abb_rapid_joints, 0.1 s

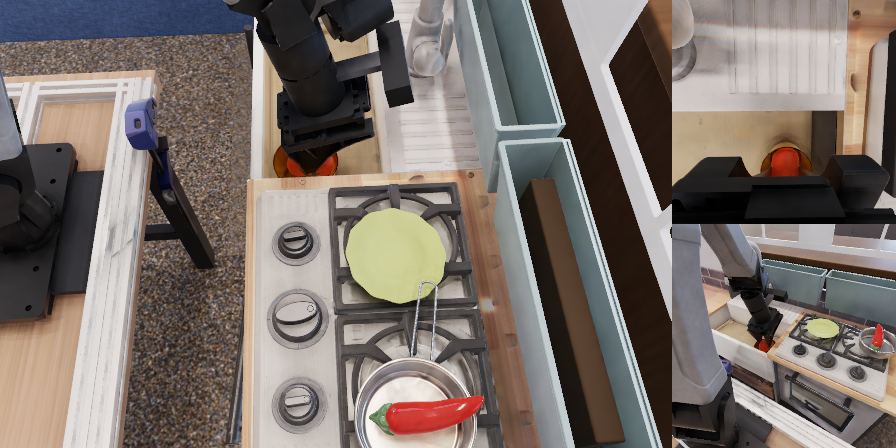R joints 22 108 53 -21 9 21, 289 109 -49, 27 -5 -96, -1 -100 5, 35. Camera 299 -272 506, 3 45 -89, 100 -7 0
MoveAbsJ [22.4,108.1,52.9,-21.0,8.9,21.4], vmax, fine, tool0;
g_MoveTo 34.9;

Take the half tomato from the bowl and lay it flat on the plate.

MoveAbsJ [22.4,101.5,57.5,-32.7,9.0,21.4], vmax, fine, tool0;
g_MoveTo 25.4;
